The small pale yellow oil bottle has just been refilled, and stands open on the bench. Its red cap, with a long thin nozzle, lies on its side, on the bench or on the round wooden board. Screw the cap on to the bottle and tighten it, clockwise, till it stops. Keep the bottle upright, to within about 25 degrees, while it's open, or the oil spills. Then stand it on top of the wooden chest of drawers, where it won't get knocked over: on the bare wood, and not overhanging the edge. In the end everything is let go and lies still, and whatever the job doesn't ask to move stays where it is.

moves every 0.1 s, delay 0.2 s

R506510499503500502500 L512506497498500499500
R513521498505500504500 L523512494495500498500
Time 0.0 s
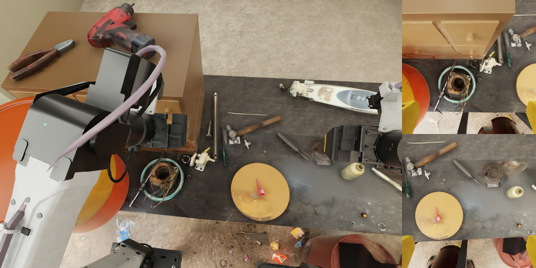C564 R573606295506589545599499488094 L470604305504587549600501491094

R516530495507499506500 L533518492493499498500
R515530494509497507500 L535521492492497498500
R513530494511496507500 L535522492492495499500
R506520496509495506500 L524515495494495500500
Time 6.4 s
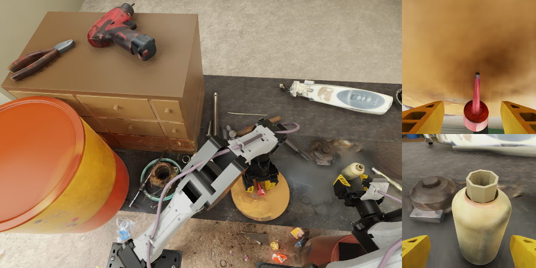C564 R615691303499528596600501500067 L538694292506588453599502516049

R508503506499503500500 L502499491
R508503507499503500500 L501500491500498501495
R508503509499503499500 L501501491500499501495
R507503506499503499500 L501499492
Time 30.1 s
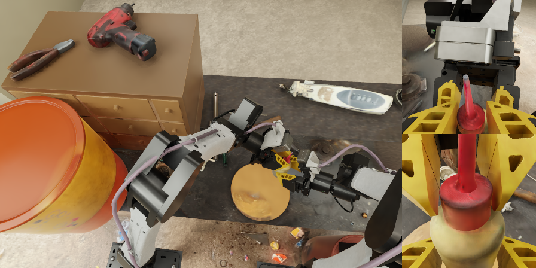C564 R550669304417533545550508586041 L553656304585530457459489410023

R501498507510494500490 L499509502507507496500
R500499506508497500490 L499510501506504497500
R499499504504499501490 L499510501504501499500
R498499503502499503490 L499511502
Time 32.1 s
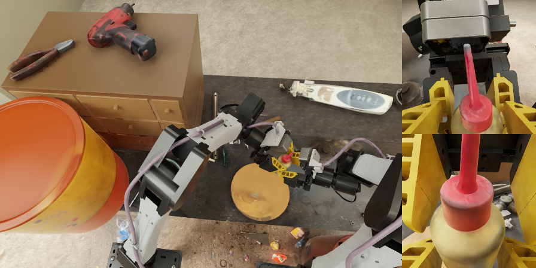C564 R550667306412525541542500591041 L553658305582530450449498414053

R505506498499500495490 L493489503498501498500
R503504498498500497490 L487489507498501497500
R502503498 L491489508501501495500
R502501499499504499490 L490492511503497494500
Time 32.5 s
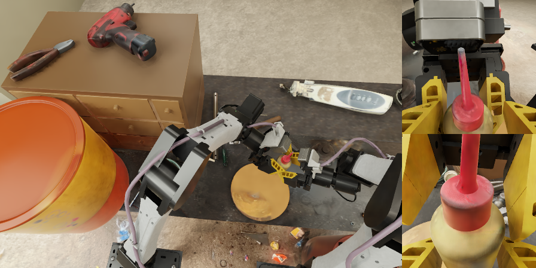C564 R550668306413528540541499591041 L552658304580531449448493415053

R502500500500506500490 L490494508501494496500
R500497497497506502490 L488495502497494499500
R499496496495511504490 L490487497495487501500
R499496496496516504490 L494481497498481500500
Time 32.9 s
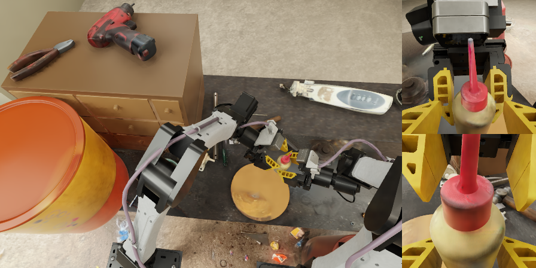C564 R551669306415530542543494590041 L550660307583529452450500413053

R498494494493520508490 L493481492491476504500
R496495492488521512490 L493488492485473508500
R496499491485522515490 L495497492484472509500
R496503491484522515490 L498499493486471507500
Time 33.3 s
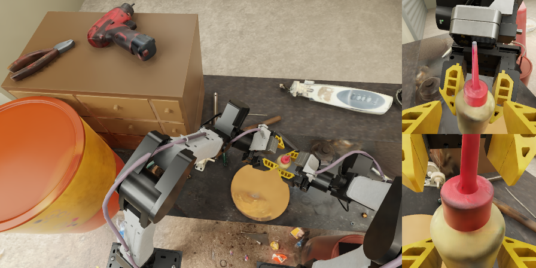C564 R552668308424529557554481582041 L548656307592526470466511407053

R496505492484522515490 L499497497489470506500
R497506493485522514490 L499495500491469505500
R496507495486516512490 L498494503493477503500
R497508496488510510490 L498494506495484502500
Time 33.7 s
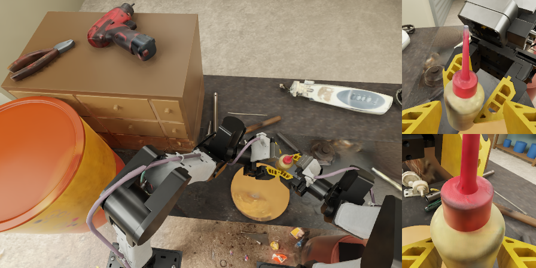C564 R552667307436526573572486568041 L547657303595528491490502401053

R499506498492505506490 L497494507497490501500
R498504498495502503490 L497492503498493500500
R496503497497501502490 L498492500499496499500
R497502498 L498491499500497499500
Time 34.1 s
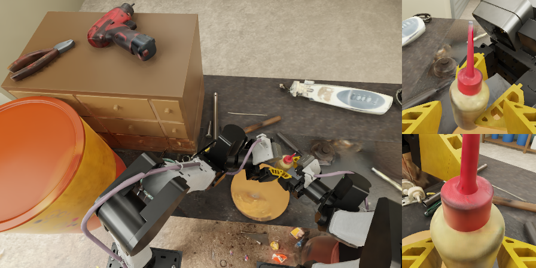C564 R552668306442528577579498561041 L547658304595531503504497400053

R497501498 L500491499
R498501499 L500494499
R498500499 L500498499
hold
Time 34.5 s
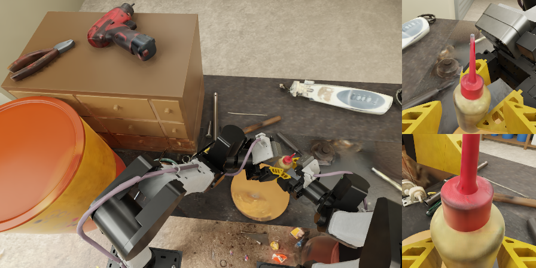C564 R552668306442529576580501560041 L547656304595531505507497400053

hold
hold
hold
hold
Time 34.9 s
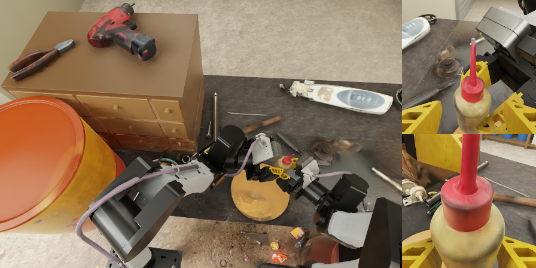C564 R551668305442529576580501560041 L547656304595531506507497400053

L507499500
L513498499501500500500
L513498500
L515498505502499499495
L515497509501499499495
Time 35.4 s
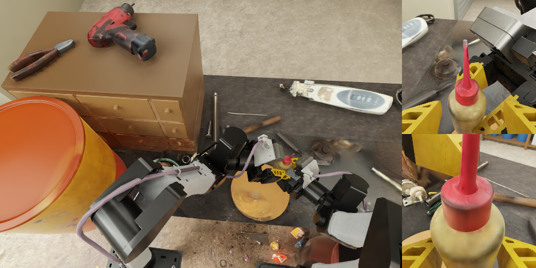C564 R551668305442529576580500560041 L548656302595531505506497400053

L516499509501499499495
L512504508
L510507507499499501493
L511506507499499501494
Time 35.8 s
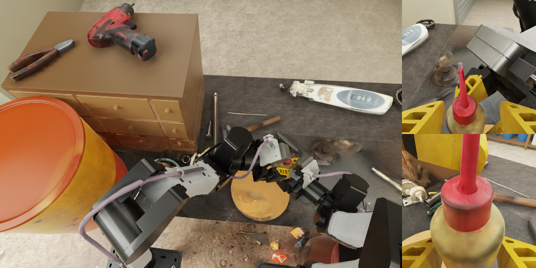C564 R551668305442529576580500560041 L551654302595530506506499400047

L510504507
L508505506
L506506507499500501495
L506506506499500501495
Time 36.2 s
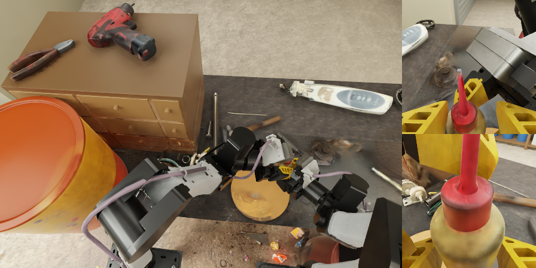C564 R551668305442529576580500560041 L553654303595530506507499400041

L506506506499500501490
L505507506499500501490
L503506504499500501490
L502504503499500501490
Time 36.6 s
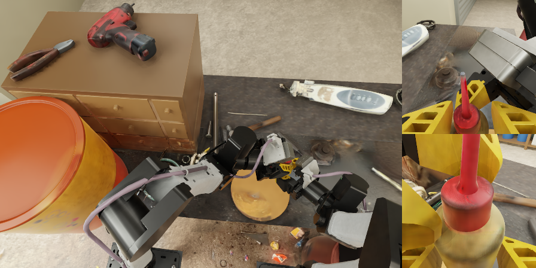C564 R551668305442529576580500560041 L554654303595530506507499400031

L501502501500500500490
L500501500500500500490
L500501500500500500495
L500501500500500500495
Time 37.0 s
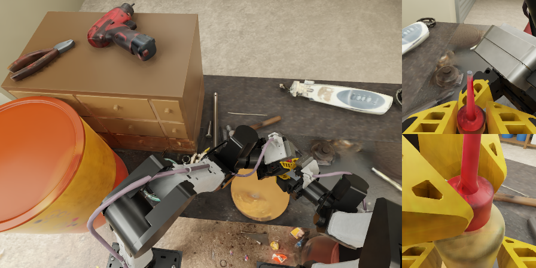C564 R552669305443529577580500560041 L554655304595530506507498400023

L499502500500500500495
L498503500500500500505
R499499500500497500490 L498503499500503500500
R499499500500495501490 L498504499499505500500
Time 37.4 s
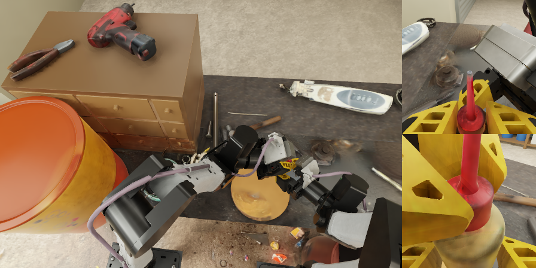C564 R552669305443529577580500560041 L554655304595530506507499400023

R499497501502492500490 L498502498500509500500
R500493502504489499490 L500499497501513499500
R500492502506487499490 L500497496502516499500
R500490503508486498490 L501496496503517498500
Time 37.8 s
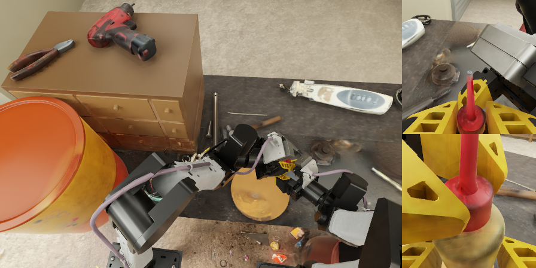C564 R551670305440532573578506562041 L554657304595531502503496400023

R499489503509485498490 L500495496504517497500
R499490502509485499490 L500496495504517497500
R499491502510485499490 L499497494505517497500
R499492503510485500490 L499498495505517497500
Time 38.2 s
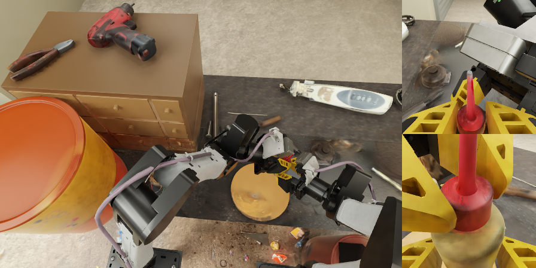C564 R551670305433534566571507570041 L554657305594532488489493401023

R499492503510485500490 L499499495506518496500
R500492504511486500490 L499499496506518496500
R500492504512486500490 L499499496507517495500
R500492504512487501490 L499500497508517494500
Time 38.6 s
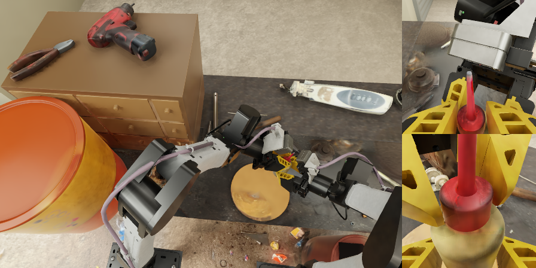C564 R551670304424534556562508578041 L554656304591532473475490404023

R501493505512487500490 L499501498508516494500
R502493505512488500490 L500501499509516494500
R502494506512490500490 L500502500510514493500
R500500500500500500490 L500500500500500500500
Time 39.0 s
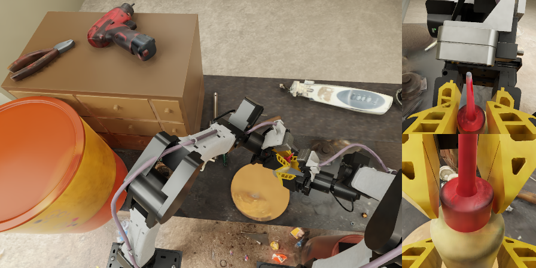C564 R550669304417533545550509586041 L553656304586531459461487409023

R500500500500500500490 L500500500500500500500
R497499495496500503490 L497500498496499503500
R497498496497499503490 L498498498498500502500
R499498499
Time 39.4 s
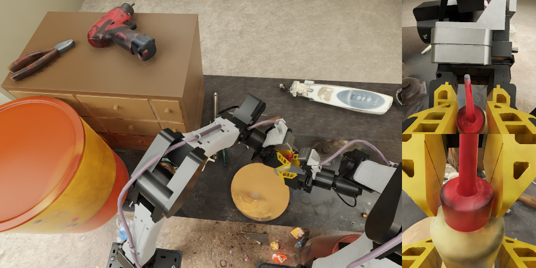C564 R551669305416533543548506588041 L554656304584530455456489411023

hold
hold
R499498500500498501490 L499499501501501501500
R500499501501497501490 L499499501501503501500
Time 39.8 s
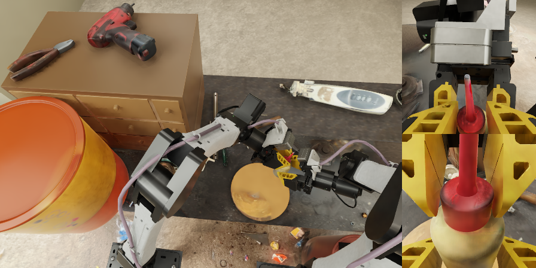C564 R551669304416533542547509588041 L554656304584531454456487411023

R501500502502496500490 L500500502503505499500
R501503502502495499490 L500503502503506498500
R500500500500500500490 L500500500500500500500
R500500500500500500490 L500500500500500500500
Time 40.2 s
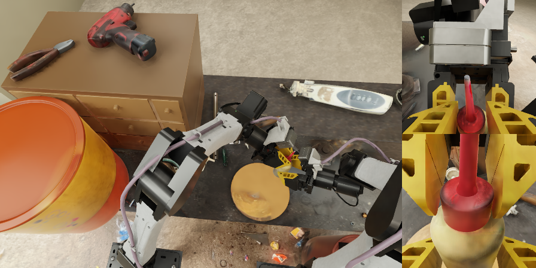C564 R551668304414532540545511588041 L554654304581532452455484412023

R499500498 L498500499
R497499496497500502490 L497499499497500502500
R498499497 L498499499
R498500498
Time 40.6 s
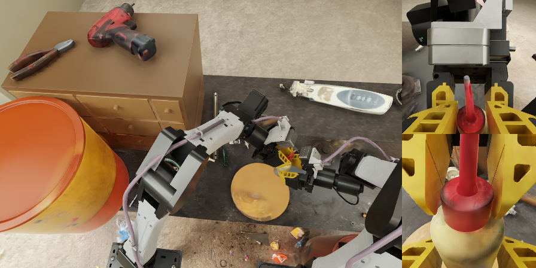C564 R551668304414532540545510589041 L554655304581533452454485413023

R499500498
R499500498
R499500498 L499500500499500500514
hold
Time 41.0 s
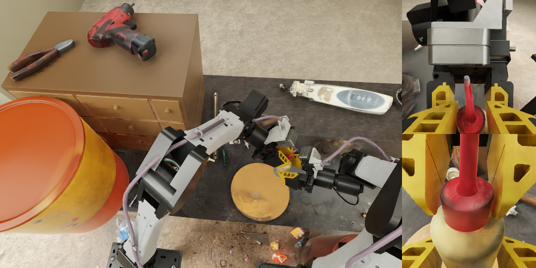C564 R551668304414532540545511589041 L554654304581533451454484413023

L500500499500500500496
L500500499500500500490
L500500499500500500494
hold
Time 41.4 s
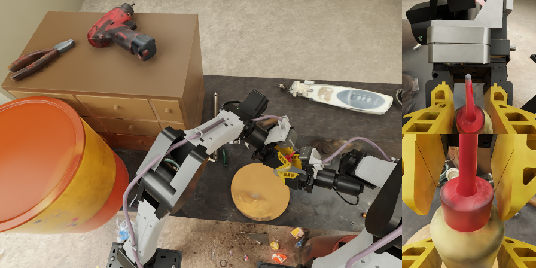C564 R551668304414531540545510589041 L554654304581533451454483413028

hold
hold
L500500500500500500529
L500500500500500500529
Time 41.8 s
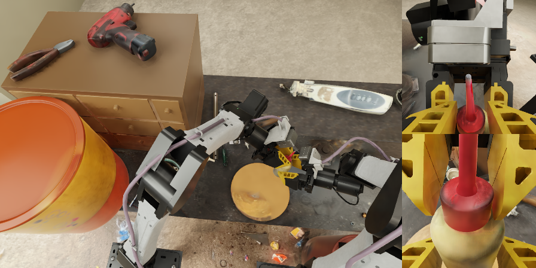C564 R551668304414531540545511589041 L554654304581533451454483413025

L500500500500500500514
hold
hold
hold
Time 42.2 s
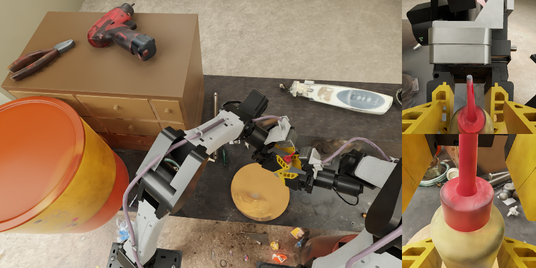C564 R551668304414531539545511589041 L554654304581533451454483413053

L495500502500495500500
L491499504500491500500
L481497502497484502500
L475487507497478502500
L467483508496473504500
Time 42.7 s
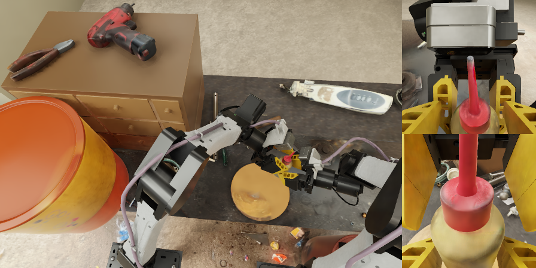C564 R551668304414531539545512589041 L553658304584532456457487410053

L463488506494470507500
R500488500502504499490 L455497500495468510500
R500476501504509498490 L448502495497466512500
R499454503506516498490 L442503494500464511500
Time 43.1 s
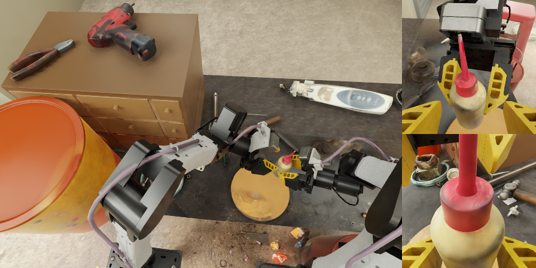C564 R550668303414531540545511589041 L543655305592533478481489403054

R496439504505521501490 L441502496503463510500
R484432503499520507490 L440503497504462509500
R472435502492518512490 L440505497504461507500
R463444504487515514490 L439506498505460505500
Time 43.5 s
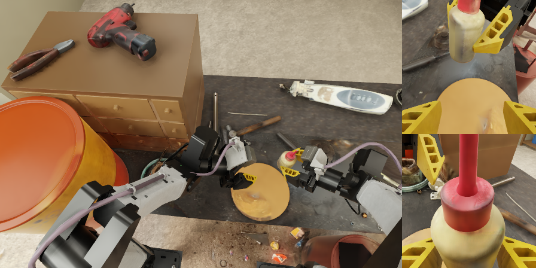C564 R550652305425531558557488581041 L525656298590543508515488402054

R462450507485515512490 L437507499504460504500
R462452510486516510490 L446506501504464502500
R465450515489517506490 L454505502503469501500
R468441520494518503490 L469505505501478501500
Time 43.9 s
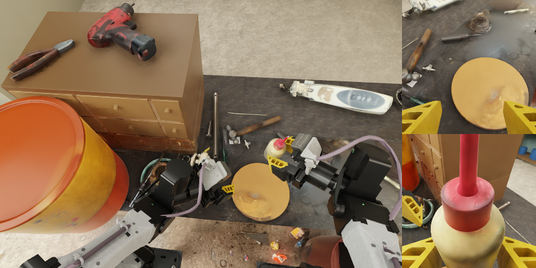C564 R535631303427527563564494577041 L507657293579545541548495413054

R470434523498518501490 L482504505500487501500
R469432524500519501490 L491504504500493502500
R469432525502519500490 L494505502500496502500
R467436531502519500490 L495504501500497501500
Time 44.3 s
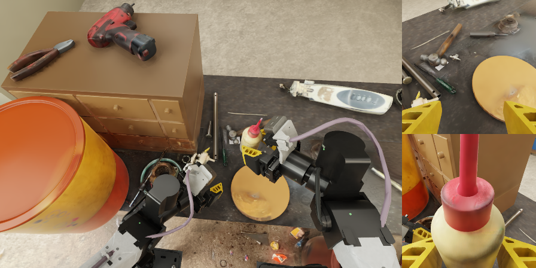C564 R518616304430531565569503573041 L499657293570544557565496424054

R465443537501519500490 L496503500500497501500
R464454545501518499490 L497502500
R463460549502517499490
R463471555502514499490 L499502499
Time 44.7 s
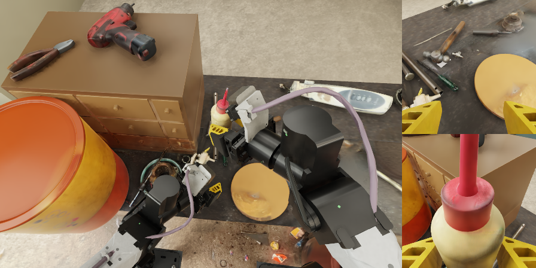C564 R501598309435532569573503568041 L498658293568545558567497425054

R462479558502512499490
R461486560501510499490
R459489559501508499490
R464492552502507500490
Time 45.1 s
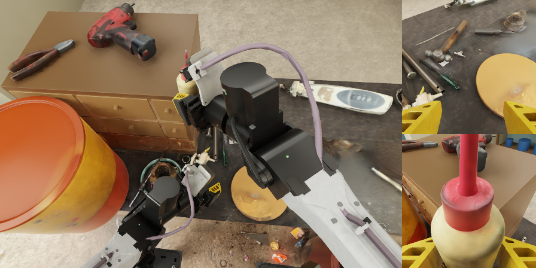C564 R486592324441535572578503563041 L497659293567545559567497426054

R470495546503506500490
R481497535504505500490
R487497528504505500490
R494494519505504501490
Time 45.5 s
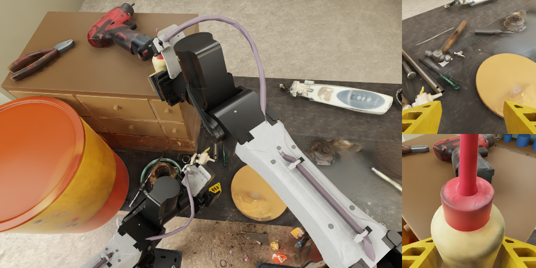C564 R473594338443538573579503561041 L497659293567545559567497426054

R497489514505504501490
R498487511505504501490
R498488510505504501490
R498489510505504501490
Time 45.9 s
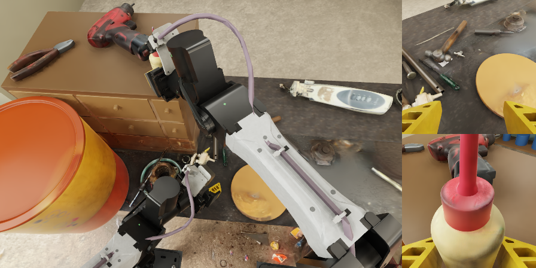C564 R471596341444538573580503560041 L497659293567545559567497426054

R498490510504504501490
R499492508503503501490
R500495506502502501490
R500497503
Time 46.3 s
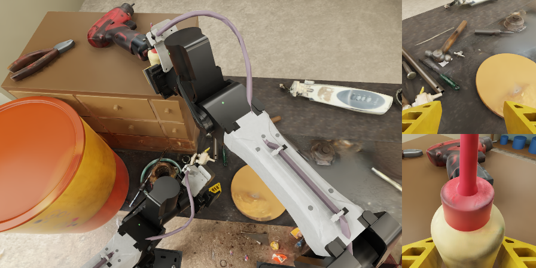C564 R471594343445536575581502559041 L497659293567545559567497426054

R500499502
hold
hold
hold
